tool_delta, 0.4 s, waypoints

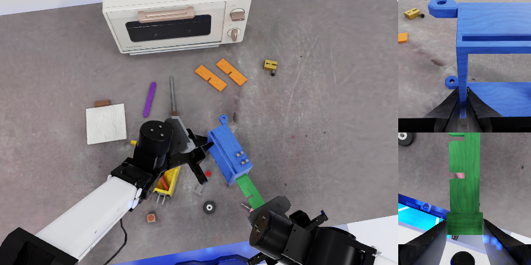R 160 663 20, -5 97 23, 87 -7 49, 37. L 25 691 228, 76 50 42, 49 0 -87, 6. Camera 764, 0 94 34, 100 0 0

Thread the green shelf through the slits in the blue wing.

R498501498500499500488 L500504501497500501494
